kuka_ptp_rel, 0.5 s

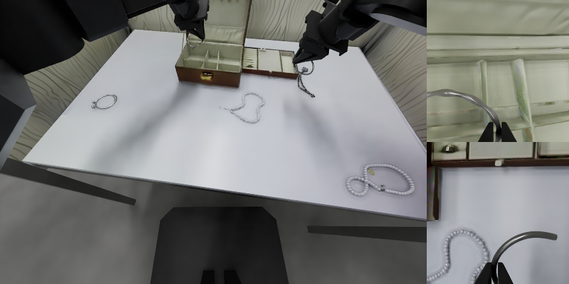R joints -87 46 82 -108 -113 -67 48, 610 -206 137, 42 19 -89, -12 -96 -26, 4. L joints 89 -14 -90 52 104 23 -57, 789 62 118, 38 -31 -88, -23 -95 23, 5. Torso joints 160. Base. Camera 218 25 361, 50 0 -86, 0 -100 0

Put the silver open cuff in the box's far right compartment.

R: GRIP(0.0)
L: PTP_REL {A1 -4.24, A2 2.40, A3 -0.14, A4 -7.67, A5 -1.19, A6 -5.86, A7 2.64}
L: GRIP(0.0)
SET_base({forward 0.3, left 0.0, turn_left 0.00})
